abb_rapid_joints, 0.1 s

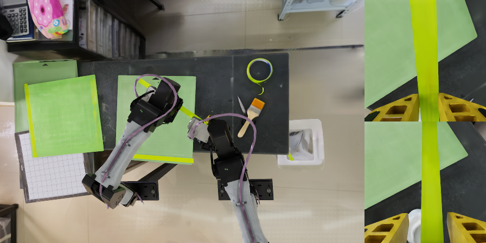R joints 15 63 43 -34 -18 -38, 264 -108 143, 46 44 -77, 81 -57 16, 36. L joints -34 113 101 -68 1 -89, 342 -4 140, 14 -11 -98, 80 -57 17, 17. Camera 289 -211 1055, -1 20 -98, -6 -98 -20
T_ROB_R: MoveAbsJ [15.0,63.0,43.1,-34.1,-17.7,-37.6], vmax, fine, tool0;
T_ROB_R: g_MoveTo 36.4;
T_ROB_L: MoveAbsJ [-33.8,112.7,101.0,-68.5,0.8,-88.5], vmax, fine, tool0;
T_ROB_L: g_MoveTo 16.7;

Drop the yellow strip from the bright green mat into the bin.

T_ROB_R: MoveAbsJ [15.1,63.8,43.3,-33.6,-16.3,-37.3], vmax, fine, tool0;
T_ROB_R: g_MoveTo 26.2;
T_ROB_L: g_MoveTo 12.9;
